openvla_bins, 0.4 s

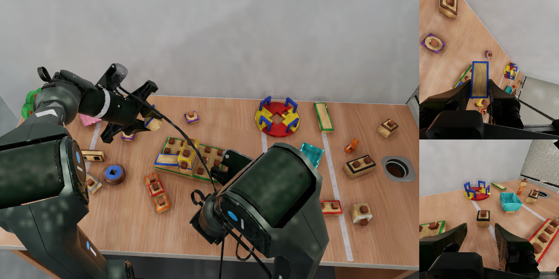R 109 79 768, 45 -31 83, 85 42 -31, 53. L -132 -45 754, 54 16 83, 68 -67 -31, 31. Camera 712, 0 -58 -81

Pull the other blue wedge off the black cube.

127 128 128 128 128 128 138 121 146 136 136 121 183 0
